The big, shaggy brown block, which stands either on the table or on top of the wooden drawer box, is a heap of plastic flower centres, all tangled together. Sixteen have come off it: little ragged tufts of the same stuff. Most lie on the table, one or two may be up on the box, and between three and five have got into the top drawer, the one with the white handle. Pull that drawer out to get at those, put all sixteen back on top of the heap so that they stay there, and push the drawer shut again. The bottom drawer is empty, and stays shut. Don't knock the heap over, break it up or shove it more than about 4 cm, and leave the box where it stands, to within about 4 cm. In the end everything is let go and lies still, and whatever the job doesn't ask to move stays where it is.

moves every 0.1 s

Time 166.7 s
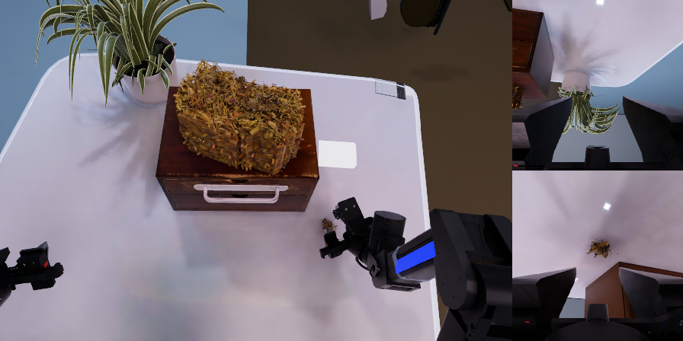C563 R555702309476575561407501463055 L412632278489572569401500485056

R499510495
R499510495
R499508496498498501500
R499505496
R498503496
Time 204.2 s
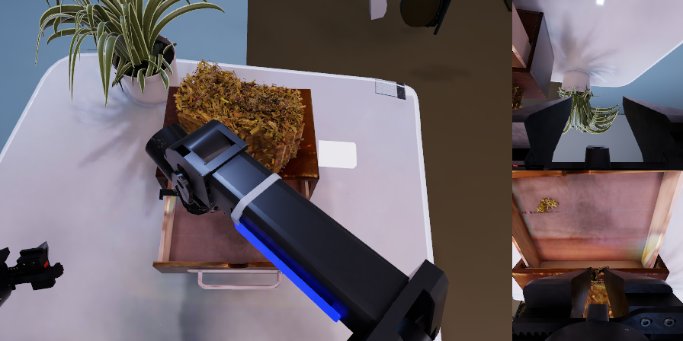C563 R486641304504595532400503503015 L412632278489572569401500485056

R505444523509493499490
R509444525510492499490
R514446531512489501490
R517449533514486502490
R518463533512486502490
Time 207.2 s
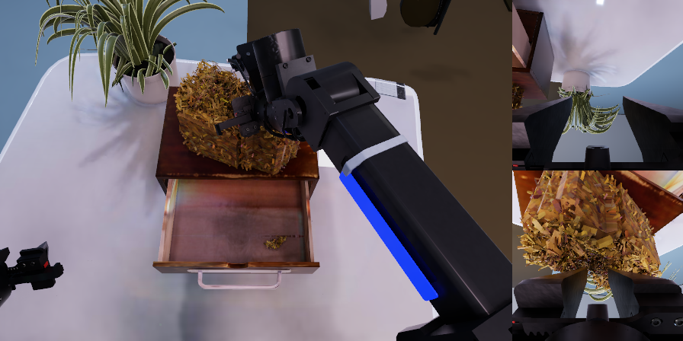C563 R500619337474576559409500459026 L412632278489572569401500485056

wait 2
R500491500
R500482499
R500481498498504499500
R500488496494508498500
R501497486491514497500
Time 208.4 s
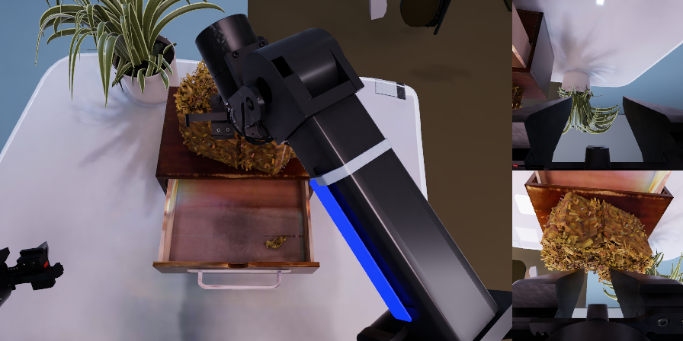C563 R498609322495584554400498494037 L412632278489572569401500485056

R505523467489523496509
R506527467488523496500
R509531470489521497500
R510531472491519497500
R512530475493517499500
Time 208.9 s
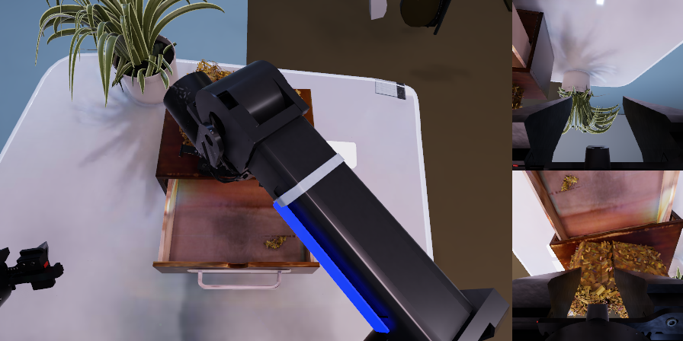C563 R499622307511592537403502523042 L412632278489572569401500485056

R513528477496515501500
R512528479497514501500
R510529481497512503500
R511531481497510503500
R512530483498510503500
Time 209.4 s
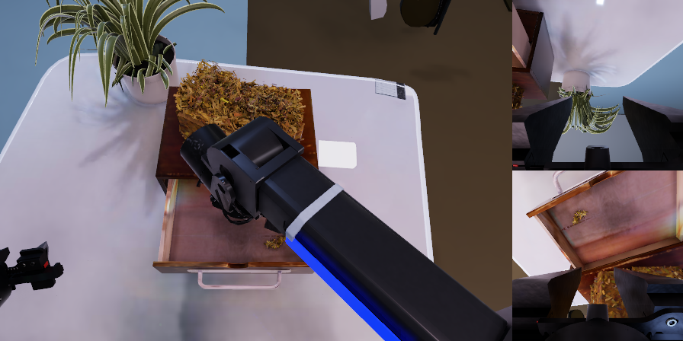C563 R504636296513595529408500540042 L412632278489572569401500485056

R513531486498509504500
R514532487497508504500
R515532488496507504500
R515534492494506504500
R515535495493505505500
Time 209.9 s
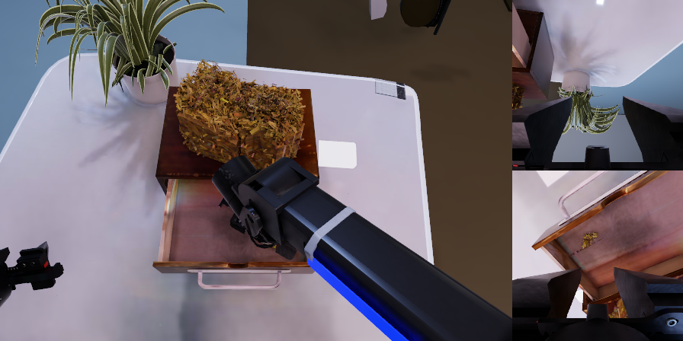C563 R509651290508597521413496550042 L412632278489572569401500485056

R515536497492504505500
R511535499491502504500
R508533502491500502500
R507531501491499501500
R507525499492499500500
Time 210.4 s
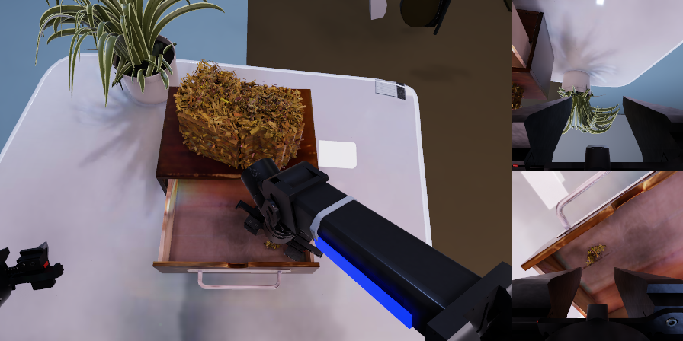C563 R513665290500600509415495553042 L412632278489572569401500485056

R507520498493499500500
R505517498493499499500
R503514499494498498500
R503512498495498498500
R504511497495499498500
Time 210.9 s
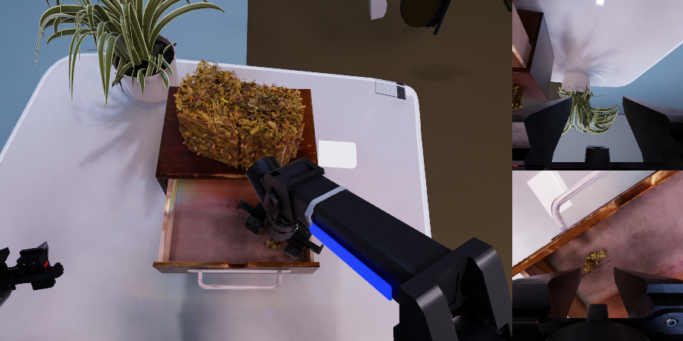C563 R513671291498600503414497552042 L412632278489572569401500485056

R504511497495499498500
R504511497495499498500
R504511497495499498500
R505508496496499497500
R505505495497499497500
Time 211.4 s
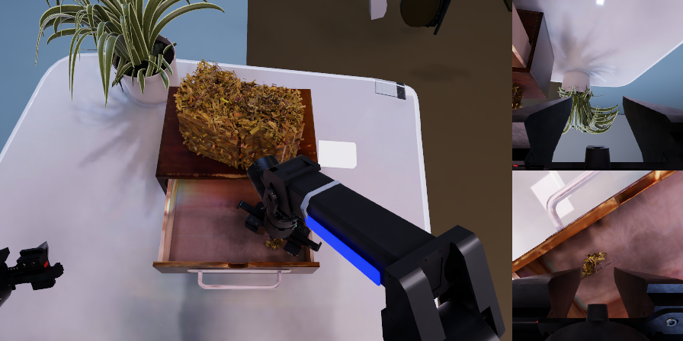C563 R512674292497600499414498551042 L412632278489572569401500485056

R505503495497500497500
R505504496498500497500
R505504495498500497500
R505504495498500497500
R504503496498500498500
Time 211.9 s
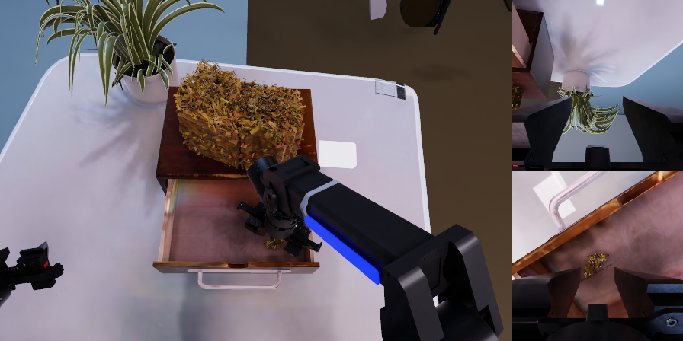C563 R513674291498600498414500550042 L412632278489572569401500485056

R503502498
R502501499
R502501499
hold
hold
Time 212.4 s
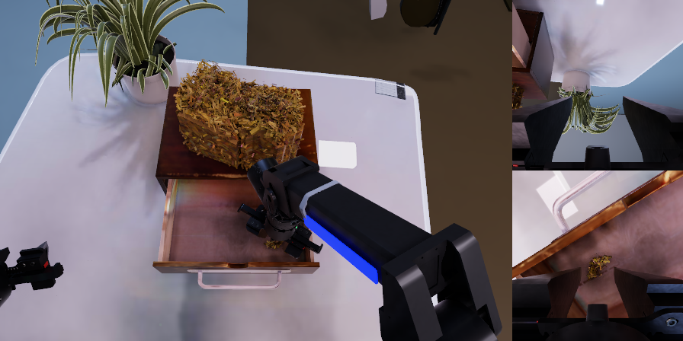C563 R514675291499600497414501550042 L412632278489572569401500485056

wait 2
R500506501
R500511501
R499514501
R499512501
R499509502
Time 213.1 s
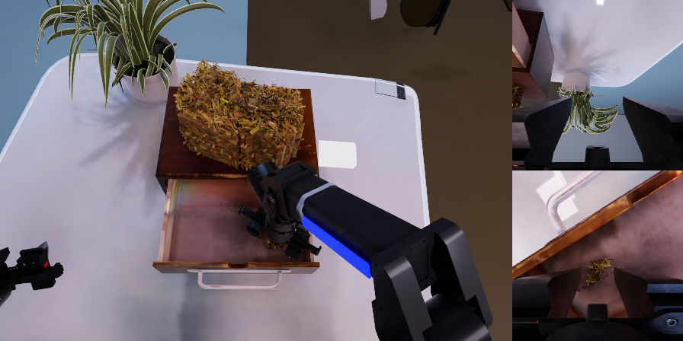C563 R514679291499600496414501551042 L412632278489572569401500485056

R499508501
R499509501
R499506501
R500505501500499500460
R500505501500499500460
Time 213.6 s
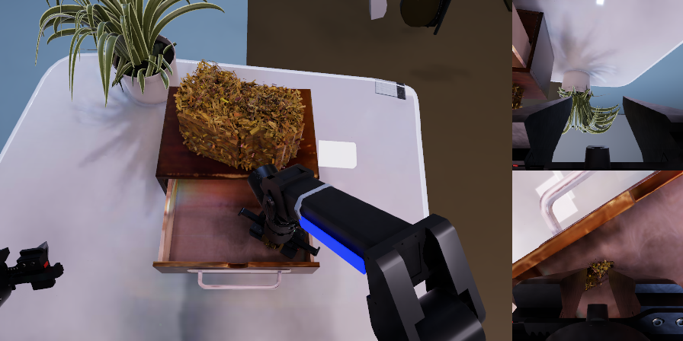C563 R514682291499600497414501551023 L412632278489572569401500485056

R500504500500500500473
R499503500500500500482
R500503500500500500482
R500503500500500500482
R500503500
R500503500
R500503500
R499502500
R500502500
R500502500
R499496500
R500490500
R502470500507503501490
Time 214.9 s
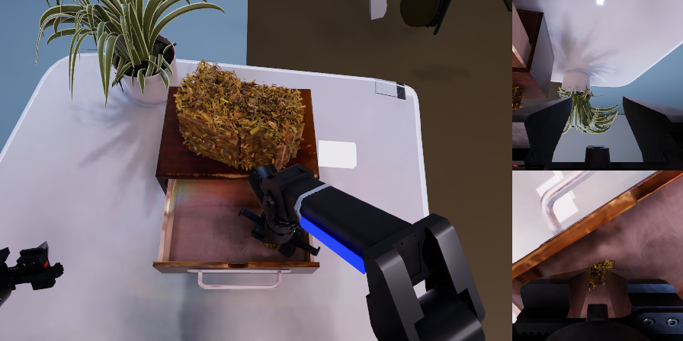C563 R514681291499600497414501551018 L412632278489572569401500485056

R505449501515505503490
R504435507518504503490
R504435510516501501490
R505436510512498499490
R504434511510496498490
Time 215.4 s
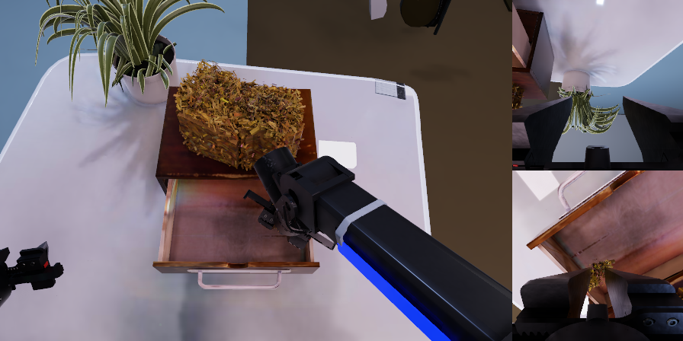C563 R516653295498598520415488551018 L412632278489572569401500485056

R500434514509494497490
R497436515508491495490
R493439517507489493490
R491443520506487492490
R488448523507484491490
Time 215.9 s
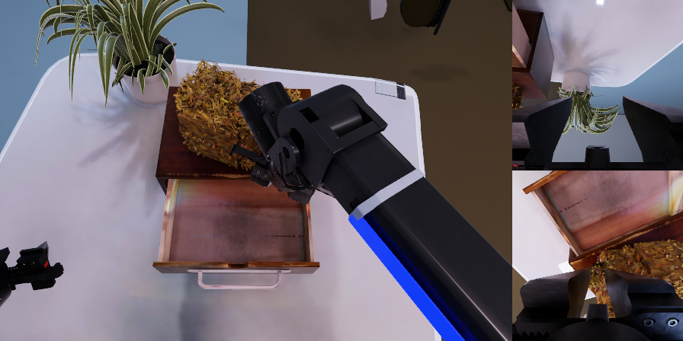C563 R512624307502594534408488536018 L412632278489572569401500485056

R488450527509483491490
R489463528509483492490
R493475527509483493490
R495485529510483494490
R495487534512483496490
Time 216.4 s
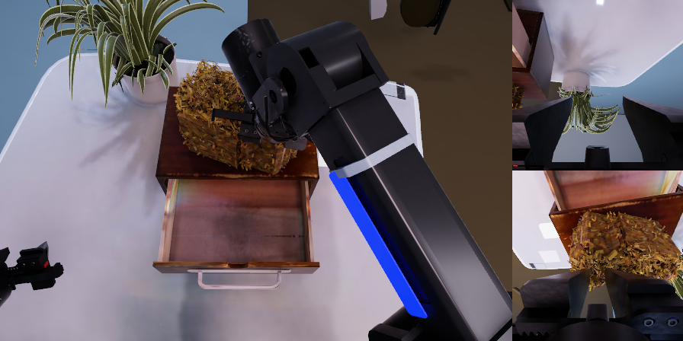C563 R508611322501588548401495510018 L412632278489572569401500485056

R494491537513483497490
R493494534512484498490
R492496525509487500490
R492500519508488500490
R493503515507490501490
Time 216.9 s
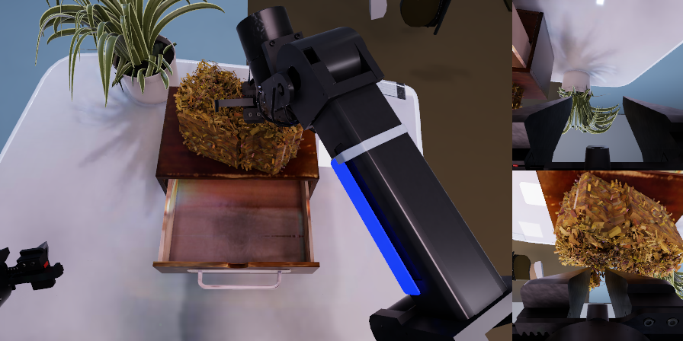C563 R507614335495581558400500490018 L412632278489572569401500485056

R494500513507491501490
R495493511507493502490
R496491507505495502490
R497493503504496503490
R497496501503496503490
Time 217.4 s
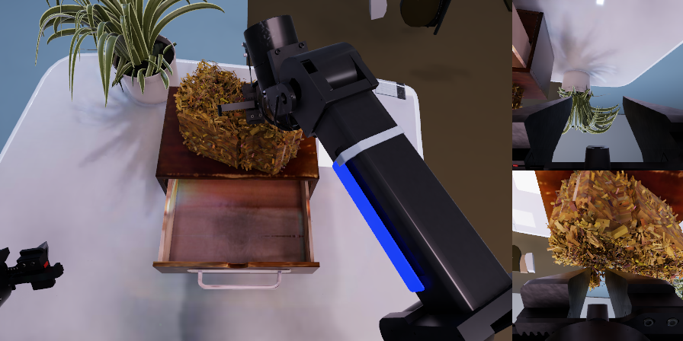C563 R507617338491579561401502483018 L412632278489572569401500485056

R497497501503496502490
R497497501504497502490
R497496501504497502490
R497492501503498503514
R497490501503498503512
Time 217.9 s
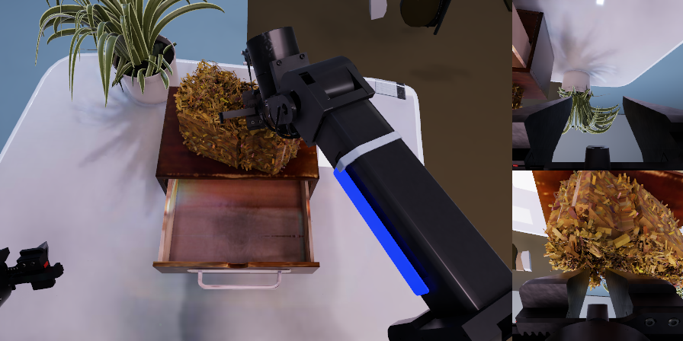C563 R506619338490578562402503481024 L412632278489572569401500485056

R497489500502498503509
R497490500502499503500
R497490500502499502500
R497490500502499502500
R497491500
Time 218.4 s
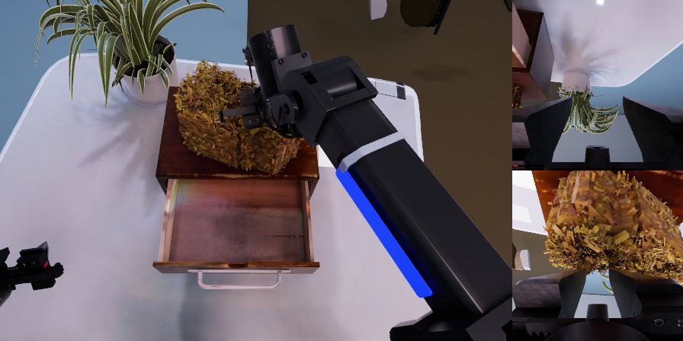C563 R506618338489577563402502480029 L412632278489572569401500485056

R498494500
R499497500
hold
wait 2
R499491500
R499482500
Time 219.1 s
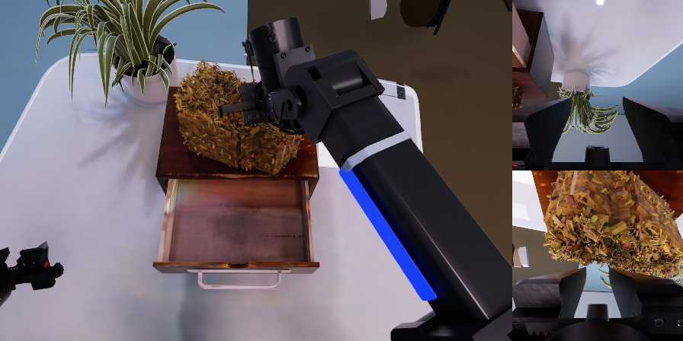C563 R506613339487575565402500480029 L412632278489572569401500485056

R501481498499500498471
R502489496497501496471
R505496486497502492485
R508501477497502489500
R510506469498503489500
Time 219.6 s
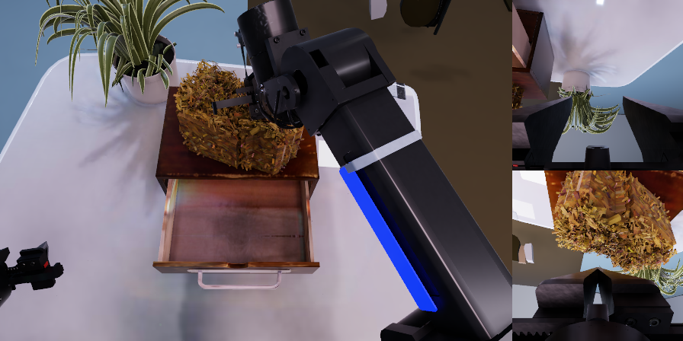C563 R506607333493577563402508479000 L412632278489572569401500485056

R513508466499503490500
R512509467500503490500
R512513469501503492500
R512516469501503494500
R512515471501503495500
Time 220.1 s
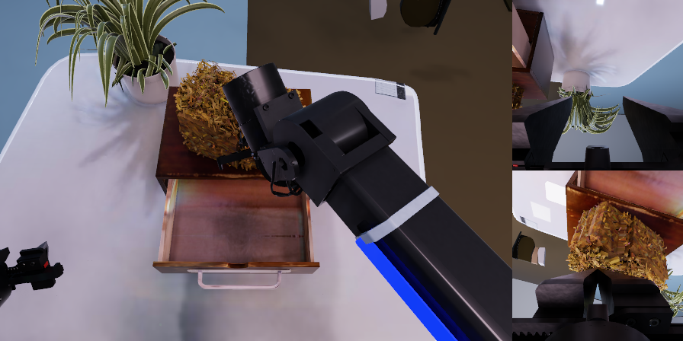C563 R510613316504578562404520480000 L412632278489572569401500485056

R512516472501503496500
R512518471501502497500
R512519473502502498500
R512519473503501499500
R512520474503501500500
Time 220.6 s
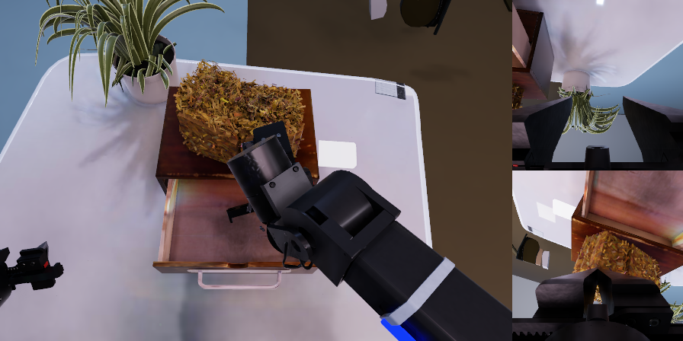C563 R514622301506577563405524480000 L412632278489572569401500485056

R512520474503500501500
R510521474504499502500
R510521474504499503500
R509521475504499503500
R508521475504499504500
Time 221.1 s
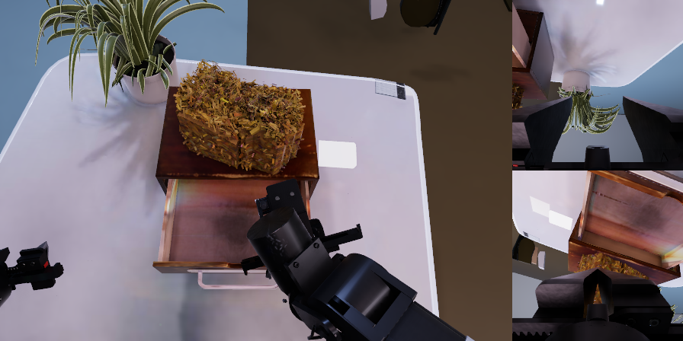C563 R518633287501575566405522477000 L412632278489572569401500485056

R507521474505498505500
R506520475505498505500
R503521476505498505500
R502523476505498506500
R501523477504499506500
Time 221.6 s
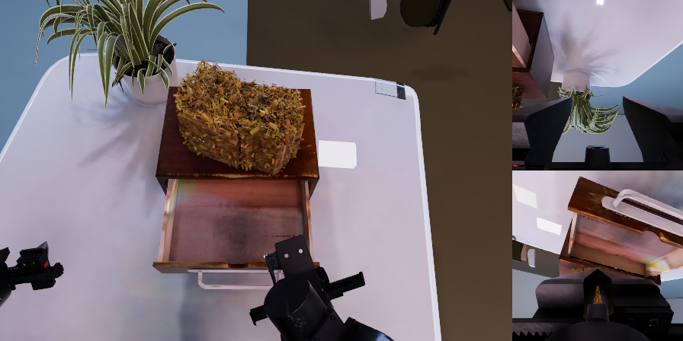C563 R519645273491570570406516471000 L412632278489572569401500485056

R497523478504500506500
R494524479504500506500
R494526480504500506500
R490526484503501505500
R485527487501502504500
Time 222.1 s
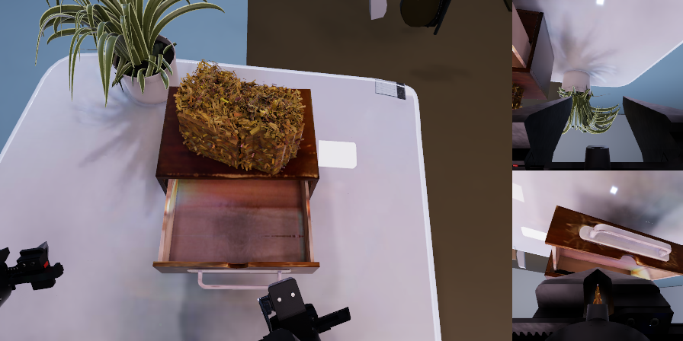C563 R514658263483567572406511468000 L412632278489572569401500485056

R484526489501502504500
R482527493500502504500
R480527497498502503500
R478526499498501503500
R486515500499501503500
